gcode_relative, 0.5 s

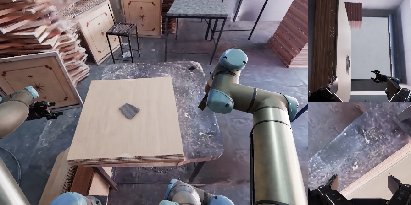R 439 -280 308, 26 0 -96, -76 61 -21, 87. L 511 555 147, 23 -97 3, -1 3 100, 87. Camera -60 -54 895, 64 3 -77, 3 -100 -2

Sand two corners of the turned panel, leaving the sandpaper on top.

M2
